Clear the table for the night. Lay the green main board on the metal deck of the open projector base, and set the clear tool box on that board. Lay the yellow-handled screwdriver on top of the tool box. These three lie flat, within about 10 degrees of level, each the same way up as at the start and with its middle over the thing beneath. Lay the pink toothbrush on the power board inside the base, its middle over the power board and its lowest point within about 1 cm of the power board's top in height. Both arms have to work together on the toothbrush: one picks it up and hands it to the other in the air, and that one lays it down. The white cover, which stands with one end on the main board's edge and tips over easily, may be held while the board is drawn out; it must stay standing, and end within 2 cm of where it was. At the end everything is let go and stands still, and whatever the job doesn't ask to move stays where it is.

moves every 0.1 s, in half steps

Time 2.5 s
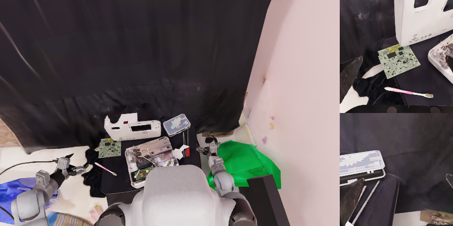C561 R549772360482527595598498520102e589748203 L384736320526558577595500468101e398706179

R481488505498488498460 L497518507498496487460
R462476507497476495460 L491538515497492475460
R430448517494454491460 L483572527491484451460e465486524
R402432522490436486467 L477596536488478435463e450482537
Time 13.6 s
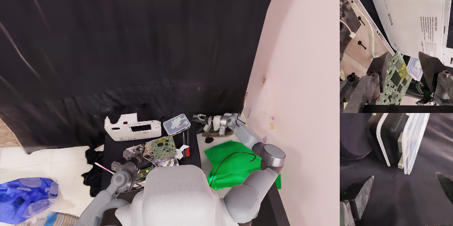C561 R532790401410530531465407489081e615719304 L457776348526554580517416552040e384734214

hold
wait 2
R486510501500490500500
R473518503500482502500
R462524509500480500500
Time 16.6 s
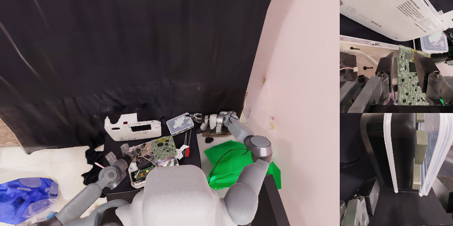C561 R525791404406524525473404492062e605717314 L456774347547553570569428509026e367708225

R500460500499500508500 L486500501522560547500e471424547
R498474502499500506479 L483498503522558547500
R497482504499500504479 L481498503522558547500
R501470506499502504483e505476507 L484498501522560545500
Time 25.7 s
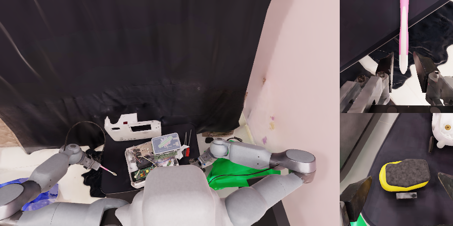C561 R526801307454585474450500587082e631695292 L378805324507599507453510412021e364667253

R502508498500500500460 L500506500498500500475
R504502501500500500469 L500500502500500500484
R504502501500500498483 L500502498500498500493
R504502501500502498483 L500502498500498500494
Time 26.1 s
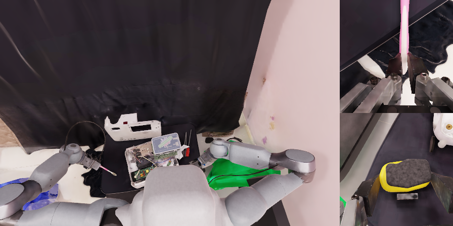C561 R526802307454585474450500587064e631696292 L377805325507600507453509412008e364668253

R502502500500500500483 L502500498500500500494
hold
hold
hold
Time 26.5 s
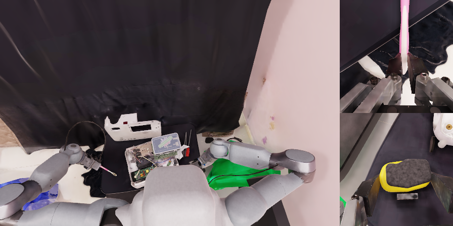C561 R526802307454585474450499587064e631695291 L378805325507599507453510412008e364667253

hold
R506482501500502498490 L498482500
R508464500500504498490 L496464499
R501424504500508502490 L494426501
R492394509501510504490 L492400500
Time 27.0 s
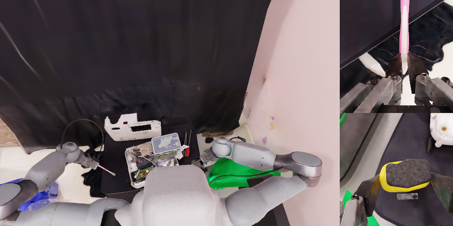C561 R528793307454585475455502589064e633692288 L377795324508600506453509412008e366659252

R465388534504510503490 L529400507501490496493
R438394549502508502490 L570414509501480494493
R423398563504506503490 L606442510500478490493
R424402567504508503490e469502559 L620460512500476490493
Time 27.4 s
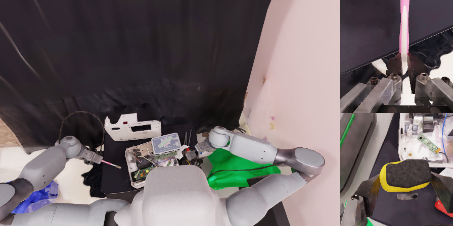C561 R517773317452585479461502592064e630689293 L391780326511599508468512406008e370648251

R421412573504510503490e461504568 L626472513500474488493
R415420576502512502490 L628472512500476488494
R409450585502520502490 L608478508500480490493
R405474594504528503490 L590480507500484492493
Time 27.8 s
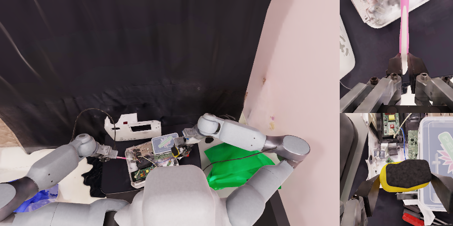C561 R501761332450585486474501596064e621689308 L413775329517598511487513402008e369650252

R415494584502528502490 L562488506499490494494
R421500575502524502490 L544490504501494496493
R443512556500518502490e453462546 L520496502
R464520542502512500490e463474534 L510498500
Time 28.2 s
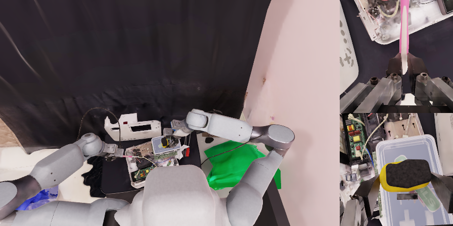C561 R487763346448585494489500599064e611687318 L420773329518598512491513401008e369651254

R482526519500506500490
R489524502
R494520499
R496516499e491470506
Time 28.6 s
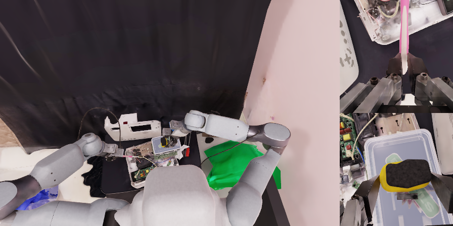C561 R486768347448585495491500600064e608687320 L421773329518598512491513401008e369651254

R494504499502500502520e493466507
R498500500502500500520
R497498495500498500516
R495496495500498500505
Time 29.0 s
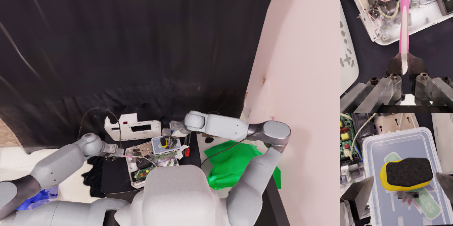C561 R486769348448585496491500600082e608683321 L421773329518598512491513401008e369651254

R494494497
R494494499
R496496497
R496496497
R498498500
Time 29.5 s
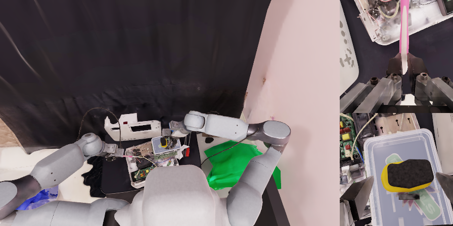C561 R486769347448585495491500600082e607683321 L421773329518598512491513401008e369651254

R498498500
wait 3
R502480500
R504458501
R481440490504504503460
R459438478505506505460e491458502
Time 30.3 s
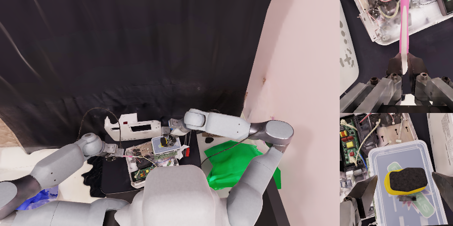C561 R483760346446584497493499600063e607680321 L421773329518598512491513401008e369651254

R418458450508508510460e465460522
R393484439512512510477
R387500420509510508489
R385498421508510510500e411512551
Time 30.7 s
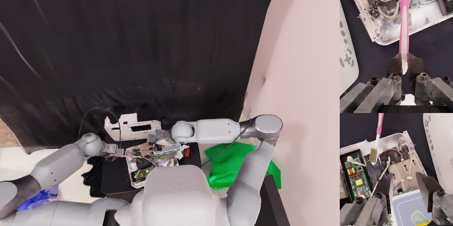C561 R462755336441580509504491600032e596677328 L421773329518598512491513401008e369651254

R400494436511508508500e412508545
R417498444507506507500
R442498463505504505500
R462500473503504505500e450480515
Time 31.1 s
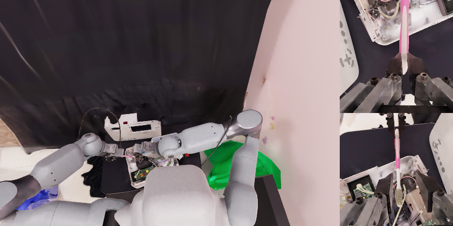C561 R446754326437576516509487599032e581680335 L421773329518598512491513401008e369651254

R482498488e473470505
hold
R504504503
R502504502
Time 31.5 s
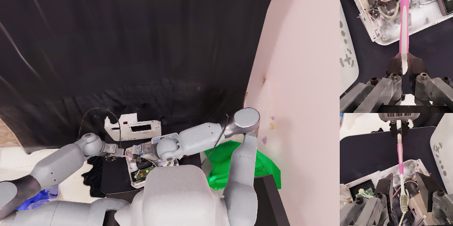C561 R445754325437576517510486599032e578676335 L421773329518598512491513401008e369651254

hold
hold
hold
R495516503
R489534506
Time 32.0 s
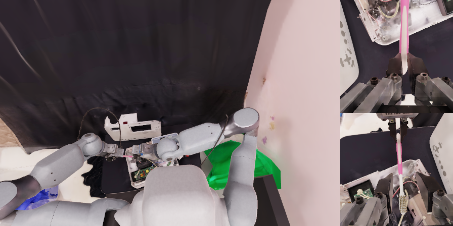C561 R444756326437576517510486598032e577677336 L421773329518598512491513401008e369651254

R483550505e466492508
R481554505498500502500e460488509
R484544507
R486536508
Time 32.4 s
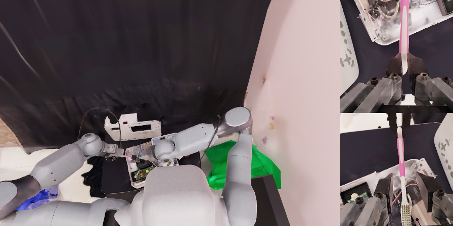C561 R441765327436575517510486599032e571677337 L421773329518598512491513401008e369651254

R483528503
R485524503e471496505
R491514502500500500469e479490502
R498506502500500498469
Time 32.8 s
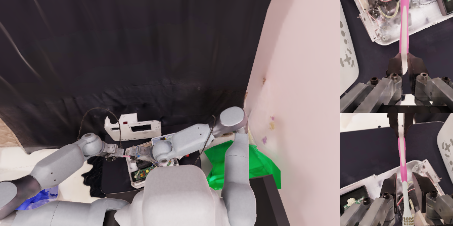C561 R438769327436575517510487599015e567677338 L421773329518598512491513401008e369651254

R500502500500500500480
R500500500500500500494
R500500500500500500494
R500500500500500500494
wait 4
L500500500500500500526
L500500500500500500526
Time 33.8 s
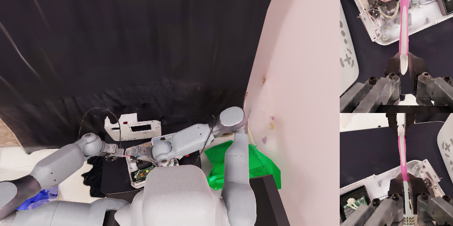C561 R438769327436575517510487599008e567677338 L421773329518598512491513401018e369651254

L500500500500500500521
L500500500500500500506
hold
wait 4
L494484499
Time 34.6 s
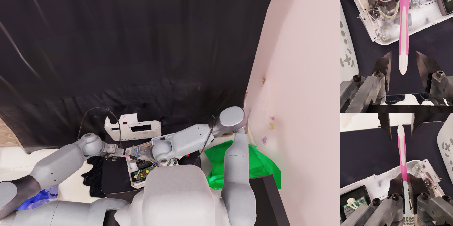C561 R438769327436575517510487599008e568677338 L421773329518598511491513401032e369651253

L491466496
R511506484495488505494 L454468506
R523510466492478511494 L422480512
R546524441485462515494 L405496517
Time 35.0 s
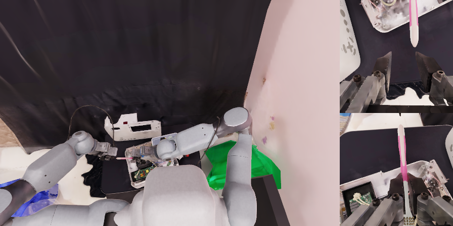C561 R440769325432573510503489599008e572677337 L414768329519598511490513401032e369649248

R554528417478448522494 L412502516
R558550429481458517494 L435504512
R551566444486470512494 L455502510
R532568459493484505494e518560493 L479502504
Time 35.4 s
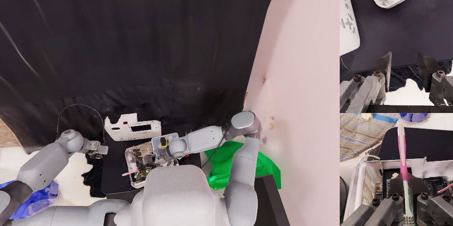C561 R449776309425562478471499596008e582683334 L401768331519598511491513401032e369649247

R519570483e511560494 L491500502
R503550493
R500540498
R500528500
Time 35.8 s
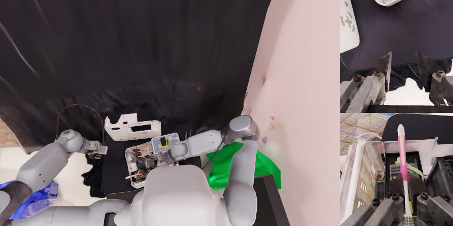C561 R452788307425562477470500596008e583692334 L400769331518598511491513401032e369649246

R500522500
R498510500500500500514
R498504500500500500514
R500500498500500502511
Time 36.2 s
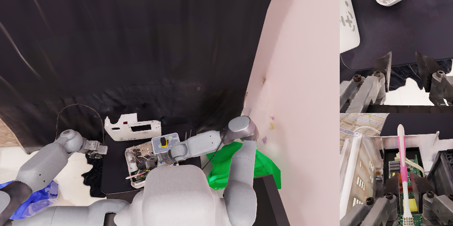C561 R452790307425562477471500596018e583694334 L400769332518598512491513401032e369649246

hold
hold
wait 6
R502480500
R504460501
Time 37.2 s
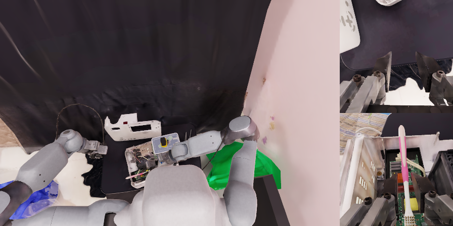C561 R453788307425562477471500596020e584692333 L400768332518598512491513401032e369649246

R518428503
R530410502
R540408503
R543414500e570460464
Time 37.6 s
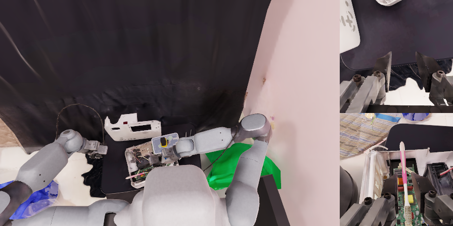C561 R459773308425562477471500596020e593682330 L400768332518598512491513401032e369649246

R535438498e557478468
R521456498
R509478496
R502490498
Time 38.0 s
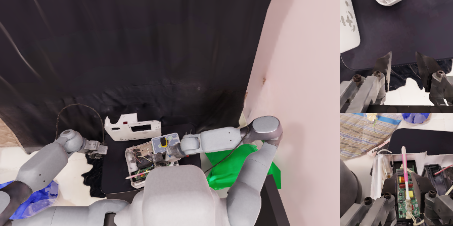C561 R463766308424561477471500596020e601679325 L400768332518598512491513401032e369649246

R498496498
hold
hold
hold
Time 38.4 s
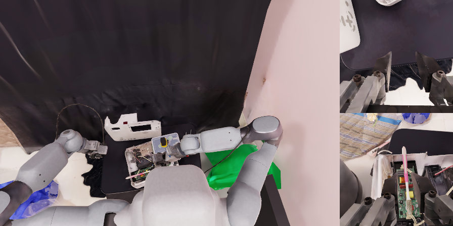C561 R463765308424561477471500596020e601679325 L400768332518598512491513401032e369649246

hold
hold
hold
hold
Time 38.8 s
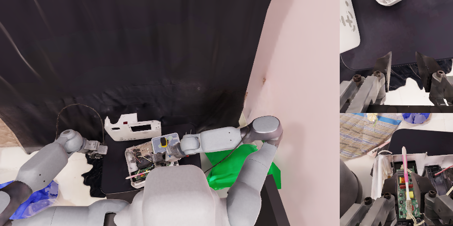C561 R463765308424561477471500596020e601679325 L400768332518598512491513401032e369649246

hold
hold
hold
hold
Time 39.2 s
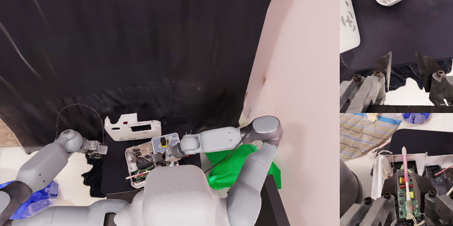C561 R463765308424561477471500596020e600679326 L400768332518598512491513401032e369649246

hold
hold
hold
hold
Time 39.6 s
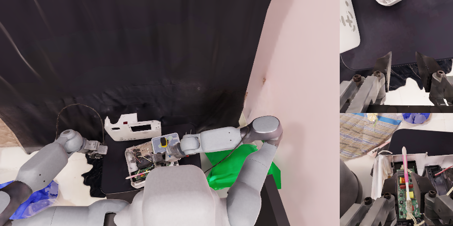C561 R463765308424561477471500596020e600679326 L400768332518598512491513401032e369649246

done
